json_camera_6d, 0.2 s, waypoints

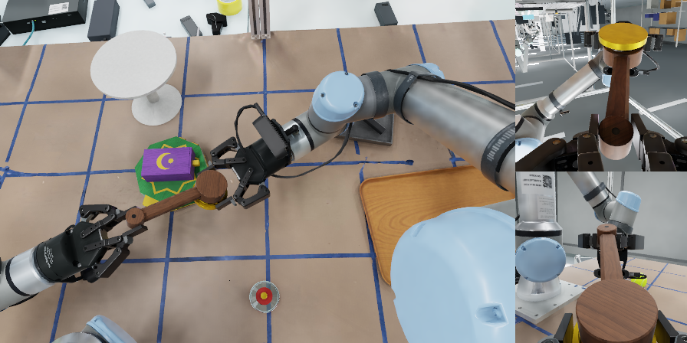R -95 39 648, -85 52 -10, -52 -80 30, 70. L -211 85 575, 90 -44 -2, -40 -84 36, 30. Camera 796, -5 -41 -91
{"right": {"position": [-0.095, 0.039, 0.648], "rotation": [-0.079, -0.306, -0.949, -0.520, -0.799, 0.301], "gripper": 0.070}, "left": {"position": [-0.211, 0.085, 0.575], "rotation": [0.172, 0.315, 0.934, -0.404, -0.842, 0.358], "gripper": 0.030}}

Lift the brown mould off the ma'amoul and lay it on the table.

{"right": {"position": [-0.092, 0.040, 0.647], "rotation": [-0.123, -0.375, -0.919, -0.517, -0.766, 0.382], "gripper": 0.060}, "left": {"position": [-0.211, 0.085, 0.575], "rotation": [0.221, 0.379, 0.899, -0.399, -0.805, 0.438], "gripper": 0.020}}
